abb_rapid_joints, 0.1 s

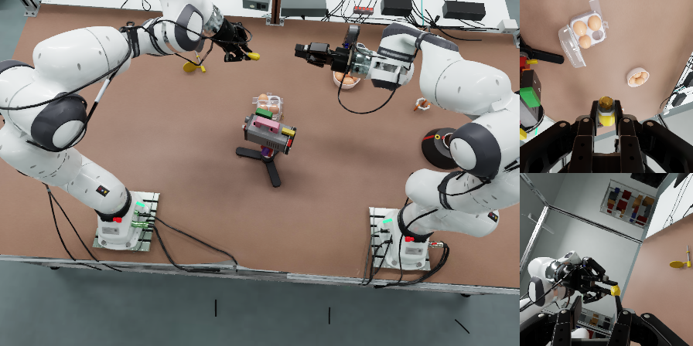R joints -31 -7 57 -137 121 114 -68, 464 -77 402, 20 98 -1, 33 -8 -94, 46. L joints -28 -3 -9 -121 -37 140 -89, 471 89 364, 13 -55 -82, 95 -18 27, 22. Camera -302 10 1276, 36 1 -93, 6 -100 1
T_ROB_R: MoveAbsJ [-30.7,-6.7,57.3,-136.6,120.6,113.6,-67.9], vmax, fine, tool0;
T_ROB_R: g_MoveTo 46.0;
T_ROB_L: MoveAbsJ [-27.5,-3.3,-8.8,-120.7,-36.6,139.7,-89.3], vmax, fine, tool0;
T_ROB_L: g_MoveTo 22.1;

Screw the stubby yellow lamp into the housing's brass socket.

T_ROB_R: MoveAbsJ [-30.1,-4.1,58.8,-133.6,120.9,116.0,-65.9], vmax, fine, tool0;
T_ROB_L: MoveAbsJ [-28.8,0.4,-10.5,-112.8,-29.6,138.1,-97.6], vmax, fine, tool0;
T_ROB_L: g_MoveTo 0.0;
